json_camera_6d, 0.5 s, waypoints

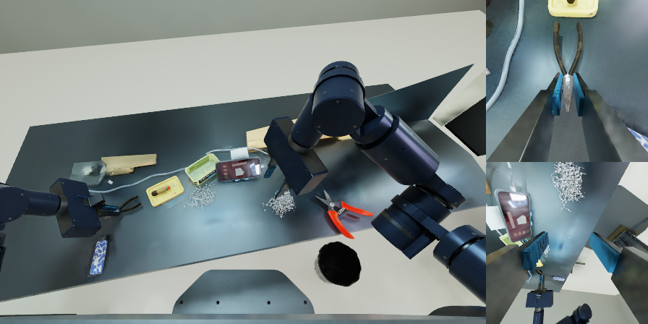R 79 57 600, -24 60 76, 40 78 -49, 55. L -402 154 725, 36 27 89, 56 70 -44, 13. Base. Head 0 57. Camera 720, 0 -54 -84
{"right": {"position": [0.079, 0.057, 0.600], "rotation": [0.886, -0.188, 0.423, 0.398, 0.776, -0.490], "gripper": 0.055}, "left": {"position": [-0.402, 0.154, 0.725], "rotation": [0.741, -0.664, -0.099, 0.564, 0.696, -0.443], "gripper": 0.013}, "base": [0.000, 0.000, 0.000], "head": [0.000, 0.999]}

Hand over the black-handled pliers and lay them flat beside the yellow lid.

{"right": {"position": [0.079, 0.057, 0.600], "rotation": [0.886, -0.193, 0.422, 0.402, 0.774, -0.489], "gripper": 0.054}, "left": {"position": [-0.402, 0.160, 0.730], "rotation": [0.738, -0.668, -0.090, 0.572, 0.691, -0.442], "gripper": 0.031}, "base": [0.000, 0.000, 0.000], "head": [0.000, 0.998]}
